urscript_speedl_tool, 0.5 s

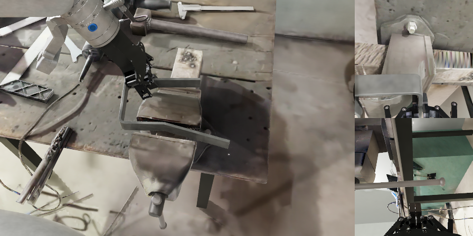R -25 674 84, -29 1 96, 0 100 -1, 0. L -55 456 358, 45 89 0, -1 1 100, 5. Camera 626, -1 85 52, 100 2 0

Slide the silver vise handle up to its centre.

speedl(in_tool([0.000, 0.144, 0.083, -0.16, 0.01, -0.01]), a=5) # right
rq_move(255) # right
speedl(in_tool([0.000, 0.000, 0.000, 0.00, 0.00, 0.00]), a=5) # left
rq_move(255) # left
